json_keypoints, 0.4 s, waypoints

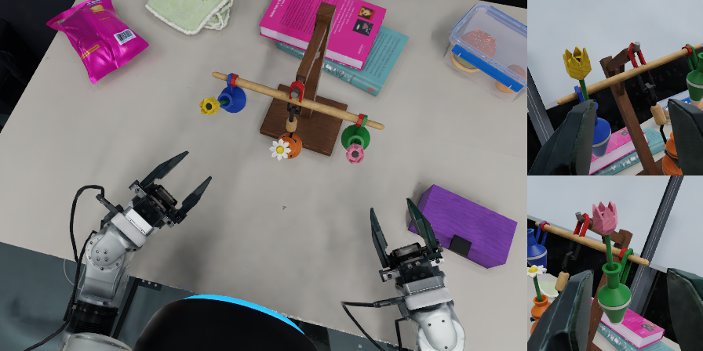R 262 -133 222, 68 58 44, 48 -81 33, 39. L 257 133 213, 69 -58 44, -43 -81 -39, 40. Camera 88 -9 693, 36 9 -93, 25 -97 0
{"right": {"points": [180.2, -203.4, 168.9, 247.6, -109.3, 212.3, 276.0, -157.2, 232.0]}, "left": {"points": [173.9, 202.2, 160.7, 243.8, 108.7, 201.5, 269.5, 157.2, 225.0]}}

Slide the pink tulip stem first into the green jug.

{"right": {"points": [179.8, -204.7, 169.3, 247.2, -110.4, 212.4, 276.1, -159.4, 232.4]}, "left": {"points": [173.8, 202.1, 160.7, 243.7, 108.4, 201.4, 269.6, 157.4, 225.1]}}
